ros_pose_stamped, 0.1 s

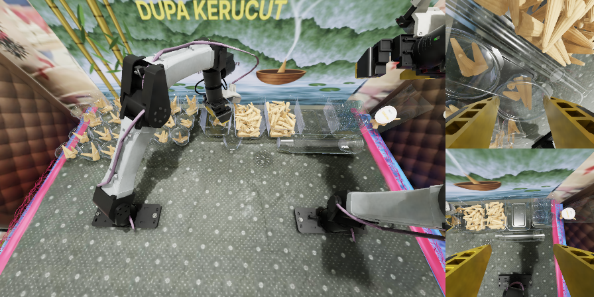R 275 -356 317, 50 -1 -86, -2 -100 0, 94. L 362 42 64, -19 -9 -98, -80 -56 21, 65. Camera -82 5 557, 52 2 -85, 3 -100 -1
right_pose: {position: {x: 0.2749, y: -0.3565, z: 0.3173}, orientation: {x: 0.965, y: -0.008, z: 0.261, w: 0.004}}
right_gripper: {position: 0.0944}
left_pose: {position: {x: 0.3617, y: 0.0422, z: 0.0644}, orientation: {x: 0.880, y: -0.463, z: -0.062, w: 0.085}}
left_gripper: {position: 0.0649}

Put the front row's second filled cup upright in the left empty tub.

right_pose: {position: {x: 0.2749, y: -0.3564, z: 0.3174}, orientation: {x: 0.965, y: -0.008, z: 0.261, w: 0.004}}
left_pose: {position: {x: 0.3603, y: 0.0418, z: 0.0606}, orientation: {x: 0.879, y: -0.466, z: -0.059, w: 0.087}}
left_gripper: {position: 0.0598}
